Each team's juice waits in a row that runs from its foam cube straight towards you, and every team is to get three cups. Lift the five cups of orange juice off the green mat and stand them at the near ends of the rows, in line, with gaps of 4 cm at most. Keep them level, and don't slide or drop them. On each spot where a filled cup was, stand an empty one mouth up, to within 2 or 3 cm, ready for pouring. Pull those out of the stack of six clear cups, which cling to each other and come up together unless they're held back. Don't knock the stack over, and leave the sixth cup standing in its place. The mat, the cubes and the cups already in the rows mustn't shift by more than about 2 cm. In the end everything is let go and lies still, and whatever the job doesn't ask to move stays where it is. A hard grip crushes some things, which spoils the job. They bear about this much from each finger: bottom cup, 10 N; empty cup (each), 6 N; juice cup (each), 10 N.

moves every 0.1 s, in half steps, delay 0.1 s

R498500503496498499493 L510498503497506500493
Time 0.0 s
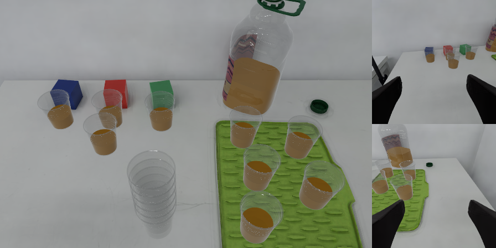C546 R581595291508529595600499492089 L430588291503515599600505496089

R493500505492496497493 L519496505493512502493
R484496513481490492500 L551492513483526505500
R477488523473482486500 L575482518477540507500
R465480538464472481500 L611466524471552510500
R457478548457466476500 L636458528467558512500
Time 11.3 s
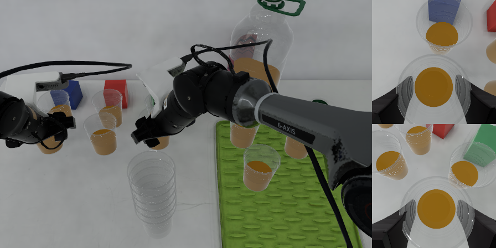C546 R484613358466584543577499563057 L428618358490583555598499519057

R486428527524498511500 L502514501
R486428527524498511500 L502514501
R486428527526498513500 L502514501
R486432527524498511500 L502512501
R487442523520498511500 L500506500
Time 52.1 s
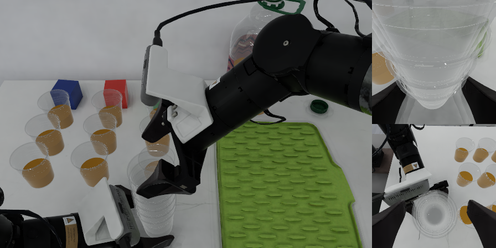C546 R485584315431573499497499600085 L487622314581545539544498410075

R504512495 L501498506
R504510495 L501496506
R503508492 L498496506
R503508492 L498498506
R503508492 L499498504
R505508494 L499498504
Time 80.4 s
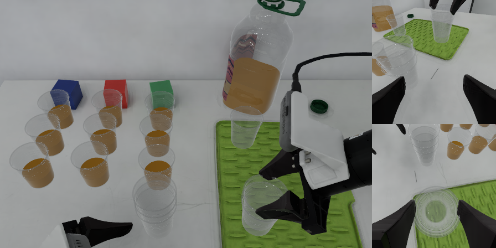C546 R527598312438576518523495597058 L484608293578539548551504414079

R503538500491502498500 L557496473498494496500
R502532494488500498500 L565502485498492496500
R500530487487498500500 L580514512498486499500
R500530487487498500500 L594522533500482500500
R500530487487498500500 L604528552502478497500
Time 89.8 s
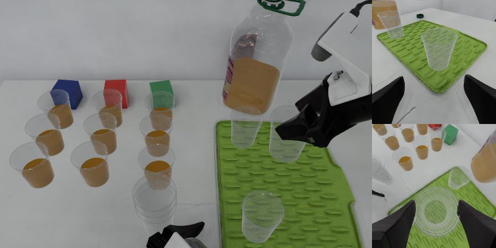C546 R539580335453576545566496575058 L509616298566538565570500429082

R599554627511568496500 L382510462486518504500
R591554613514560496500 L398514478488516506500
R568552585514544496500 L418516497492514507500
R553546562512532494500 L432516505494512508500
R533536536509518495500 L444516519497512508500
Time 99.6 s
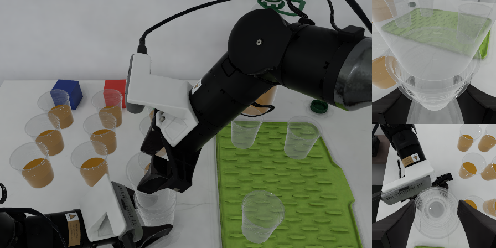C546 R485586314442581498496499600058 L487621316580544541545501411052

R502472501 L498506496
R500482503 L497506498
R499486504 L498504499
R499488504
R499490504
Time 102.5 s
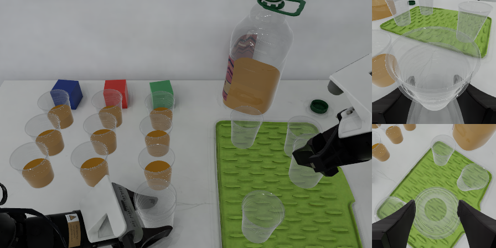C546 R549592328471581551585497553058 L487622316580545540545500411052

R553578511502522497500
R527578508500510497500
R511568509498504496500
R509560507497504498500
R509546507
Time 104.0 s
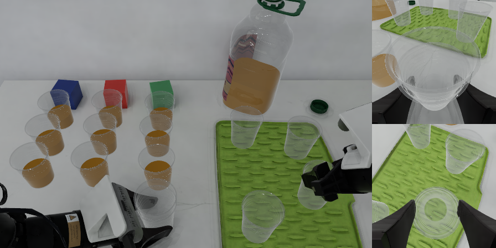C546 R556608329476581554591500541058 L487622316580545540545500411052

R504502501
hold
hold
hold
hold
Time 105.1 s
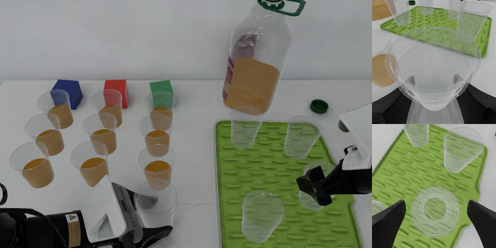C546 R557608329478581553591498541086 L487622315580545540545500411052

R485450503502494501500
R454446500496478502500
R427452493490464503500
R384456479488444503500
R356462470486430502500
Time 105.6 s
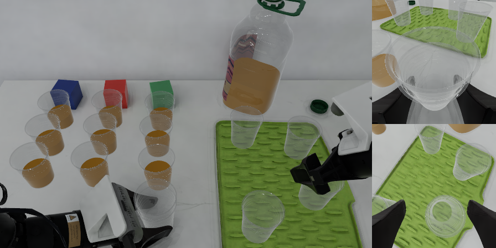C546 R549601329471583547586501552086 L487622316580545540545500411052

R336466459489422501500
R327466455490420503500
R323468449495420506500
R321466445500420510500
R334470445506424512500
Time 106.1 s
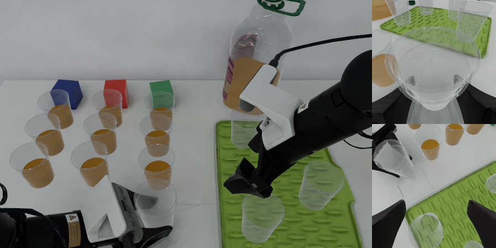C546 R517596323453586520546504589086 L487622315580545540545500411052

R346470447510430513500
R374474456510442513500
R396474464510452513500
R430482473508466512500
R452490477507476511500
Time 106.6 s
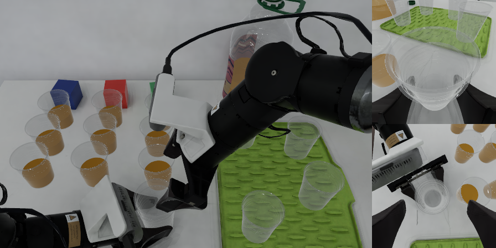C546 R490595316444583504503498600086 L487622315580545540545500411052

R471490482503486510500
R480488487500494510500
R483480489498498509500
R487476487498500509500
R488474486498500509500
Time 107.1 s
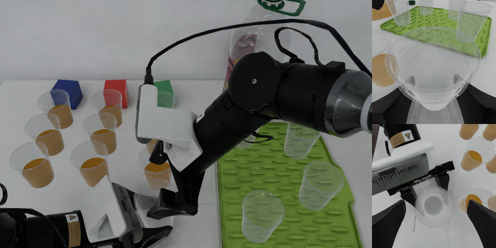C546 R487598315443582501495495600086 L487622315580545540545500411052

R488472486498500509500
R488472486498500509500
R487472484498500509500
R490476487498500506500
R495480491
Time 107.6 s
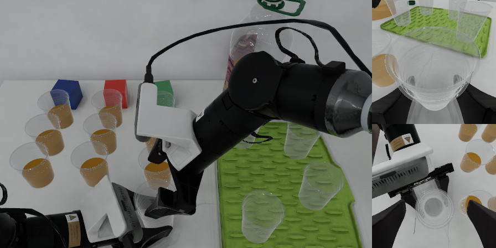C546 R486597315442581501496496600086 L487622315580545540545500411052

R498512493496500502500
R499544494492500497500
R500554497492498497500
R500556503
R500544503
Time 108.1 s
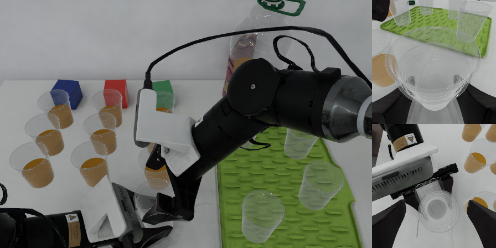C546 R485600314441581499496498600086 L487622315580545540545500411052

R500534503
R500522500
R500518500
R500516500
R503514500
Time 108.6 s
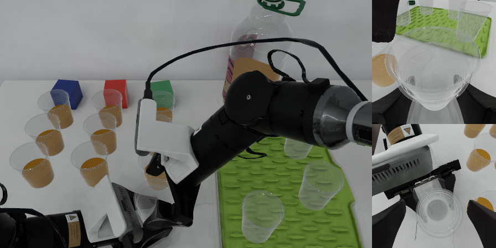C546 R485603314441581499496498600086 L487622315580545540545500411052

R503514500
R503514500
R501512498
R501508498
hold
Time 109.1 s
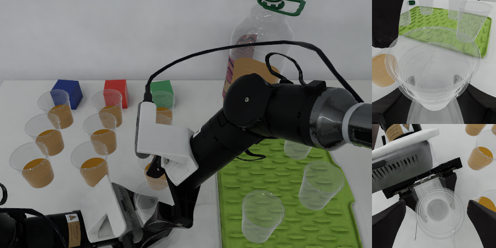C546 R485605314442581498495499600086 L487622315580545540545500411052

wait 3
R502500504
R501500508
R501498508
R502496507
R501492506
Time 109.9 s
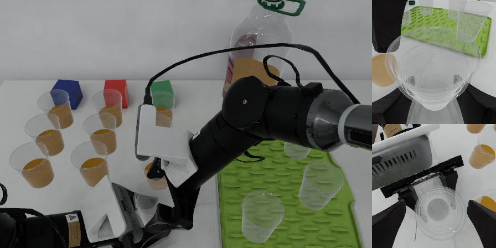C546 R485606314442581497495500600086 L487622315580545540545500411052

R501492506
R501492506
R501492506
R501494506
R502496504
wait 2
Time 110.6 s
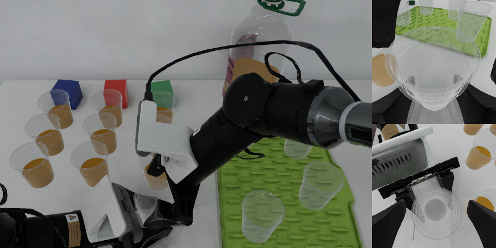C546 R485605315441581499496499600086 L487622315580545540545500411052

hold
hold
R501500498501500498470
R500498500501500498470
R500498500500500500484
hold
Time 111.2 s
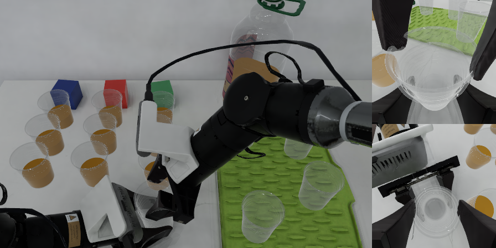C546 R486605315442581498495499600058 L487622315580545540545500411052

R498490499
R498484499
R497458500502502501500
R496434502
R497416500
R498412499
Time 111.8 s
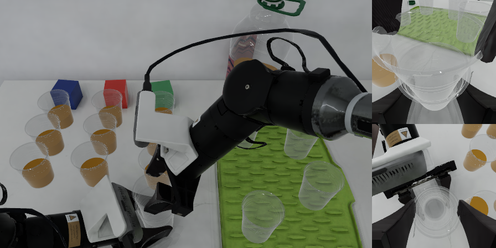C546 R485600315442582499496499600058 L487622316580545540545500411052

R501428496
R501442496
R502462494
R501472496
R500482497
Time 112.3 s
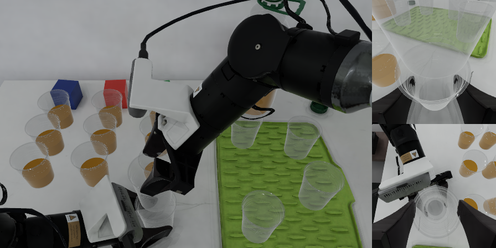C546 R486588315443582498495499600058 L487622316580545540545500411052

R498486499
R497490500
R497490500
R497490500
R496490502
R496492502
R496494502
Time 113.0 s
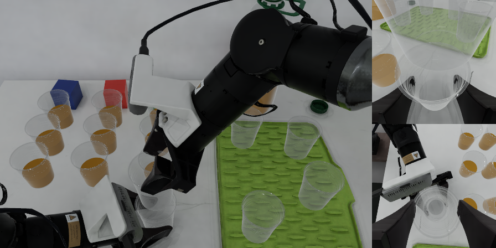C546 R486587314442582498495499600058 L487622316580545540545500411052

R498496503
R498498503
hold
hold
hold
hold
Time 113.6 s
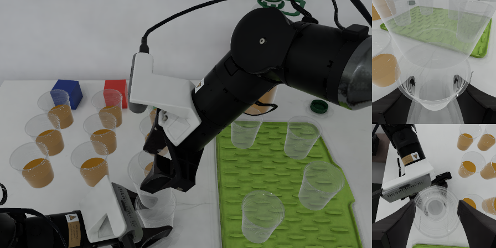C546 R486586315442582499496499600058 L487622316580545540545500411052

hold
hold
R502486501 L498500499500500500530
R503474502500502500500 L497500498501500498530
R522476515500516500500 L486496492500500500517
R540484524498530499500 L476490486
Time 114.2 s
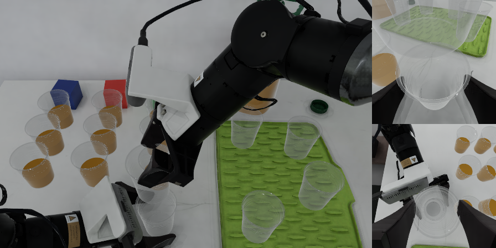C546 R485583316441581501497497600058 L487622315580545540545500411081

R573500550498550499500 L456480475
R598512573501566498500 L442470467
R624528585502578497500 L446470468
R639538589504582498500 L458474472
R646554583504580498500 L475480480
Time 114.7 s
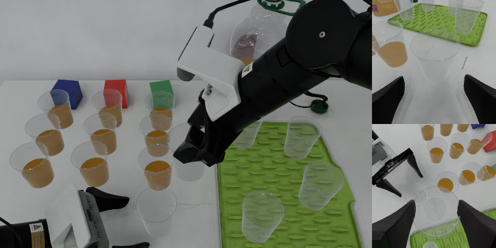C546 R502583326446581523535497594058 L476619311579546541546501411082

R650564578504578498500 L486484486
R633572564505568497500 L493490492
R617574552508558496500 L499492494
R579578532505540497500 L501494496
R549582518502524497500 L502494497
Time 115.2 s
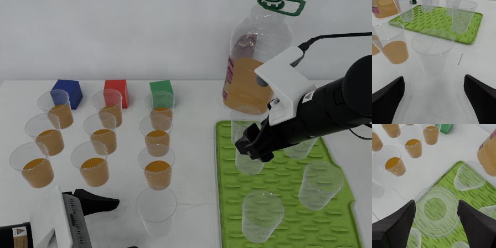C546 R527595337463581546576497565058 L473618309579546540544502410082

R525572510500510497500 L501494498
R513568506498504499500 L501494498
R509554505497502498500 L501496498
R509542505497502498500
R511530506
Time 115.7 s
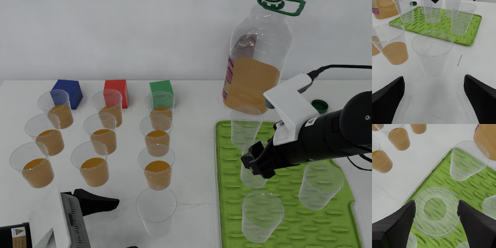C546 R530605337465580548581500559058 L473617308580545540544501410082

R511526506499500494500
R512524504501500493500
R513524506499500492500
R512524504499500492500
R512524504499498492500
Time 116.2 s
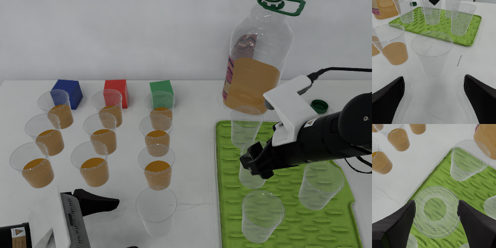C546 R530606338464580548581501558058 L473617308580544540545501410082

R510518503499498494500
R509512502
R506506502
hold
hold
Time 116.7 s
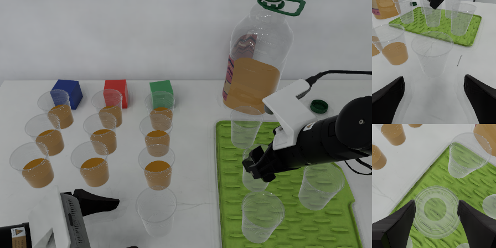C546 R531609338466581547581499559058 L473617308580544540545501410082

hold
hold
R498498499500500500524
R498496499500500500524
R498488499500500500512
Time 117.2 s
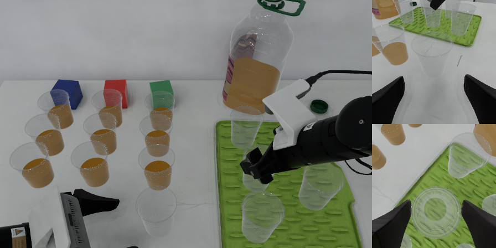C546 R531609338466581547581499559075 L473617308580544540545501410082

R498478499
R503450492497500500500
R506420487497498500500
R513414477496498499500
R520424468494498498500
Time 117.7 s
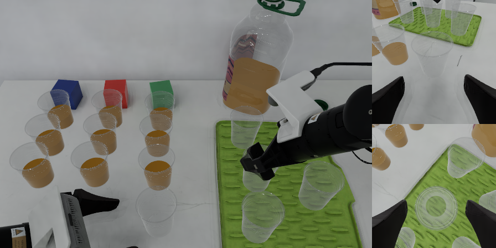C546 R532602337467583546581500559081 L473617308580544540545501410082

R521452471498500499500
R519472476504502501500
R511486486507502501500
R507494491507500501500
R503494500507500501500
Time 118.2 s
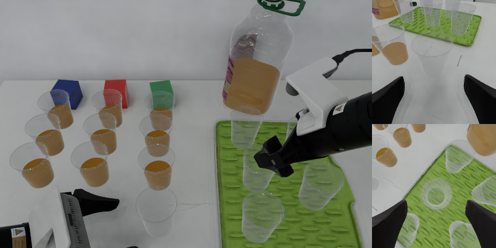C546 R536595332467583545581500559081 L473617308580544540545501410082

R500492503
R499492504
R499492502
R499494502
R499496502
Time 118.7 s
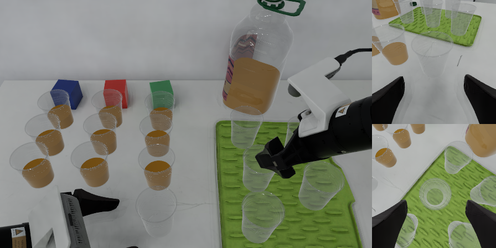C546 R536595332467582547581498559081 L473617308580544540545501410082

hold
hold
hold
hold
hold
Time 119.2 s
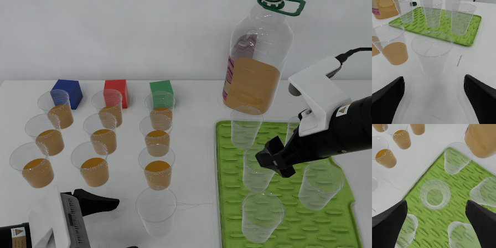C546 R536594332467581548581498559081 L473617308580544540545501410082

hold
hold
hold
hold
hold
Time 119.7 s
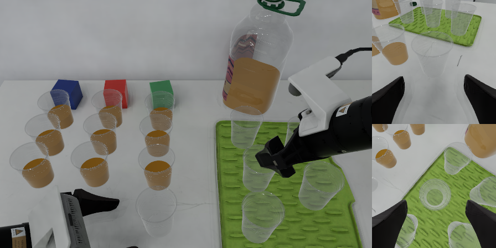C546 R536594332467581548581498559081 L473617308580544540545501410082

hold
hold
hold
hold
hold
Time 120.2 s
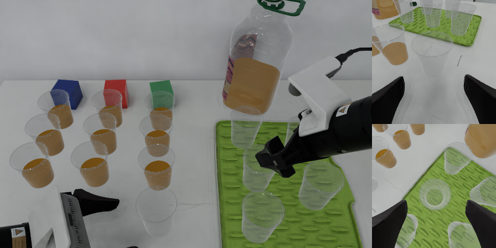C546 R536594332467581548581498559081 L473617308580544540545501410082

done
